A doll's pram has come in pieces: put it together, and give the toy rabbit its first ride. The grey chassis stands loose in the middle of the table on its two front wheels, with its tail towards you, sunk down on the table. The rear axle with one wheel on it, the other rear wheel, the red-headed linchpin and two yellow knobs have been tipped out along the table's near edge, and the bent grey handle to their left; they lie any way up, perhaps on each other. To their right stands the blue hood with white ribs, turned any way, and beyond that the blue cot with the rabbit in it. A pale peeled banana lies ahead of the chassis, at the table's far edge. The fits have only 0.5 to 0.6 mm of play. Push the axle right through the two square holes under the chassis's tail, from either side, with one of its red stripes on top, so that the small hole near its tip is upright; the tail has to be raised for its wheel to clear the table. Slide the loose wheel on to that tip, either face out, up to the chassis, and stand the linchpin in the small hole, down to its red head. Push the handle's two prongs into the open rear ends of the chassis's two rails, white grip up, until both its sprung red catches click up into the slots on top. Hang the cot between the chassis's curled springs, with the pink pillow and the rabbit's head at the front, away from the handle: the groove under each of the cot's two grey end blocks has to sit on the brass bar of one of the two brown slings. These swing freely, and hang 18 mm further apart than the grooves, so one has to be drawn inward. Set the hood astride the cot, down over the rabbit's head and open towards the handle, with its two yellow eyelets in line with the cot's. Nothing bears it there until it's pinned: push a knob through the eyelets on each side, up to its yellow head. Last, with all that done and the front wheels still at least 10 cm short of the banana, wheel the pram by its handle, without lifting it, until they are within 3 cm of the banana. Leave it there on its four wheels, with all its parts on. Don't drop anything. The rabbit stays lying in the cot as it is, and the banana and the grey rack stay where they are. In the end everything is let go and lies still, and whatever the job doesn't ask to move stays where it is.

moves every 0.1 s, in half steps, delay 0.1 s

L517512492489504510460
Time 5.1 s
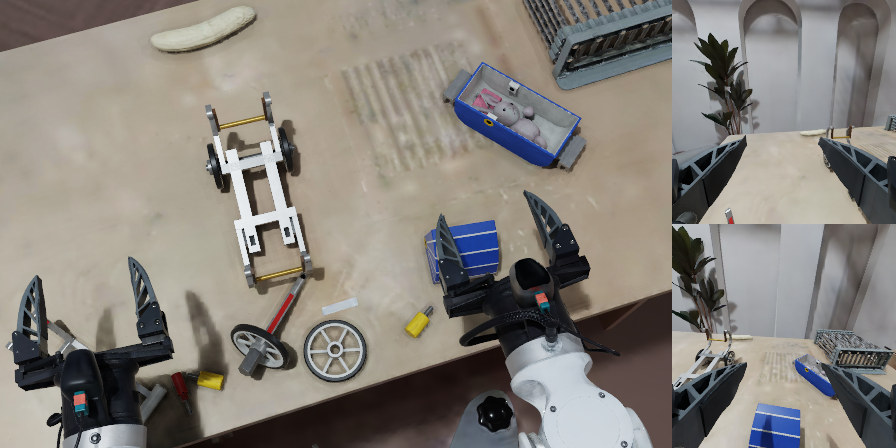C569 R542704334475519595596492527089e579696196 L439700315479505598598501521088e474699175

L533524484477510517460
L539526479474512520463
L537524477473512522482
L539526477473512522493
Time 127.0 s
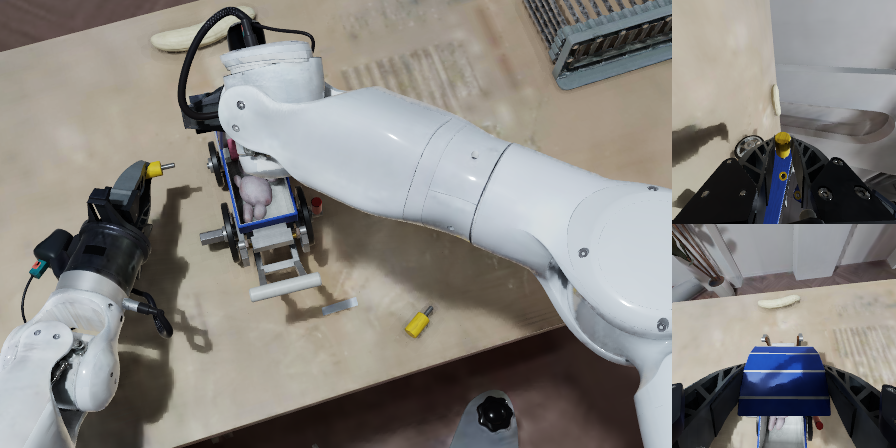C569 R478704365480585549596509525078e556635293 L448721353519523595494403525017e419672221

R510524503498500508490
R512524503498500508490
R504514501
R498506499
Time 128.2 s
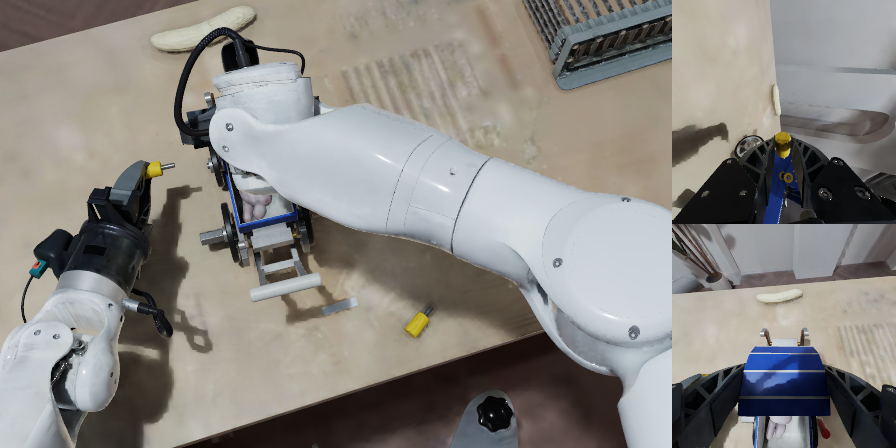C569 R477711364482585550596506526078e553638292 L448721353519523595494403525017e419672221

R502514501
R502516499
R503516495
R504514493
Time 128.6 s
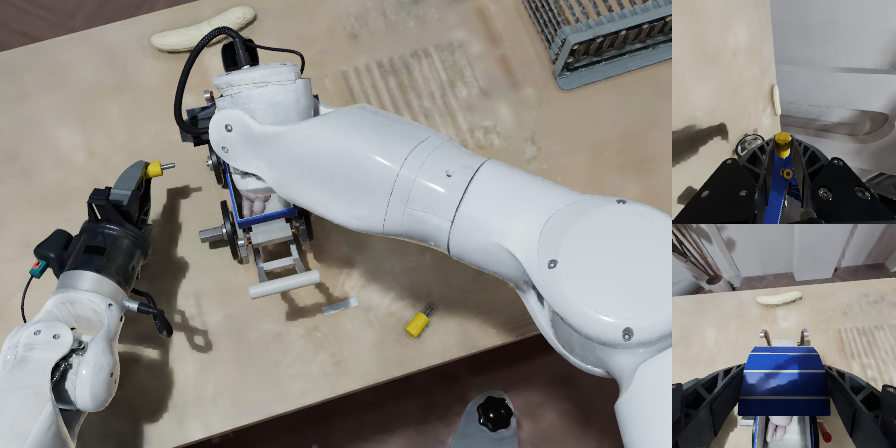C569 R477711365481584551597506525078e552638291 L448721353519523595494403525017e419672221

R504514493
R504514493
R504514493
R504514493
R504514493
R504514493
R504514493
R504514493
R504514493
R504514493
R504514493
R505506495496500501490
R507500496495500503490
R509492498495500505490
R508486500497500505490
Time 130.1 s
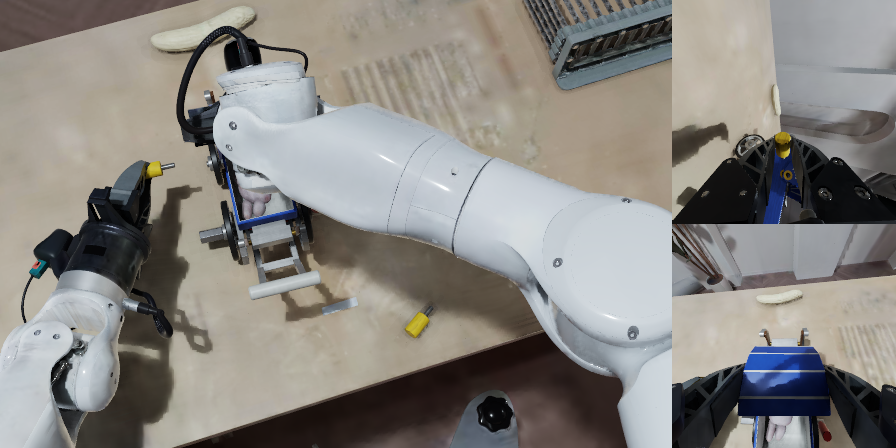C569 R477711365480585549596508525078e554638292 L448721353519523595494403525017e419672221

R507482504498502506490
R504476507498502506490
R504474507498502506490
R504476507498502506490
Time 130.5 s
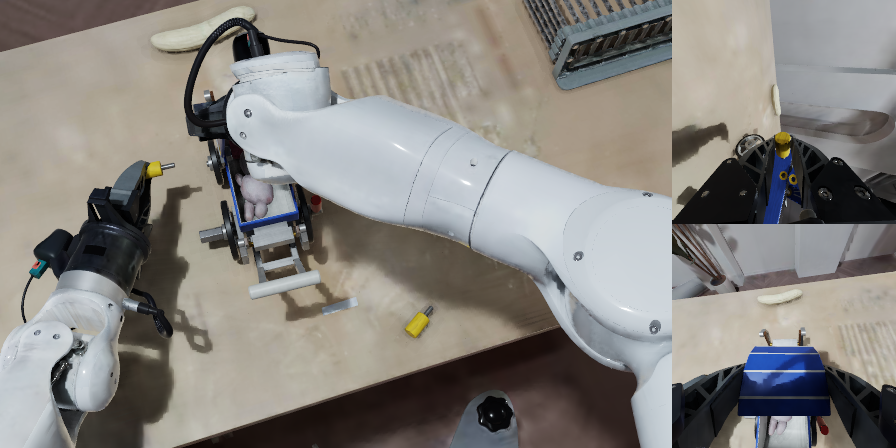C569 R478708365478585548596511525078e556637292 L448721353519523595494403525017e419672221

R505484505
R503492503
R501496502
R501496502
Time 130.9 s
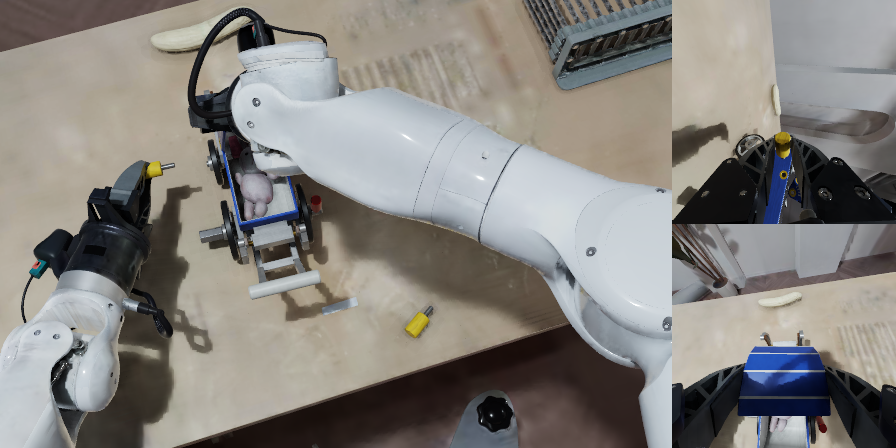C569 R479706365476585548596513524078e558636293 L448721353519523595494403525017e419672221

R499496502
R499496502
R501496502
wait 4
R500506500
R500512500
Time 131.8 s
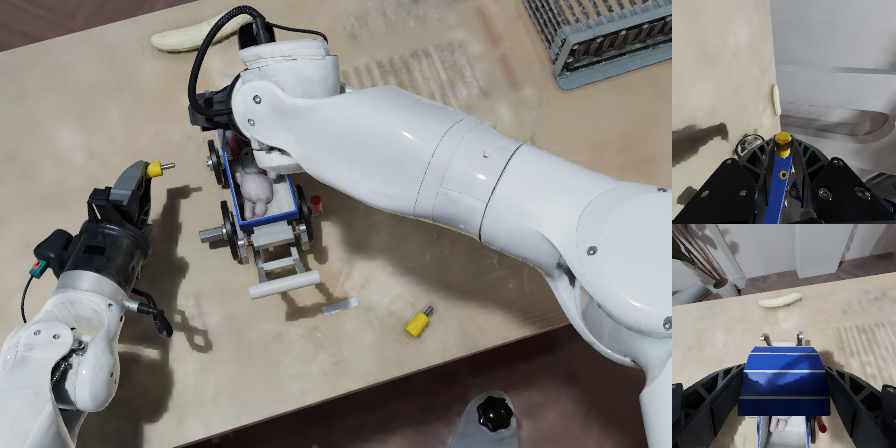C569 R479706366476585547596514524078e558636293 L448721353519523595494403525017e419672221

R502518501499500502490
R502522499
R501516498
R494508498
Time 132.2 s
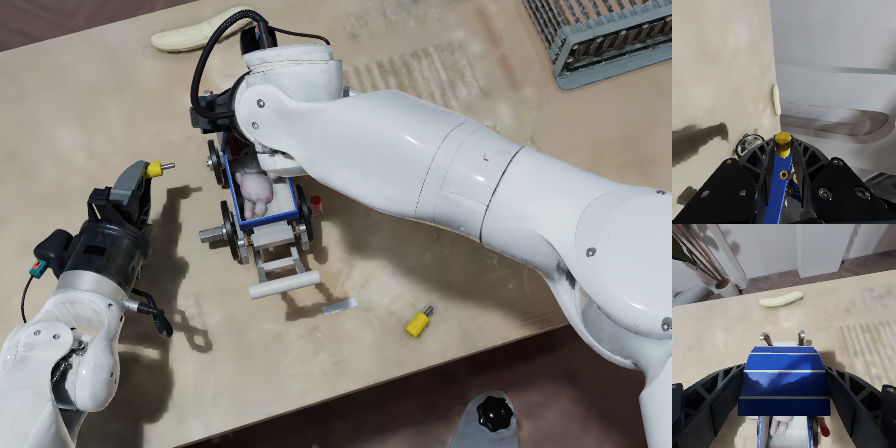C569 R478708366475584547596515524078e558637293 L448721353519523595494403525017e419672221

R492506498502500494490
R493508496503498490490
R495508497504498486490
R497506497504500486490
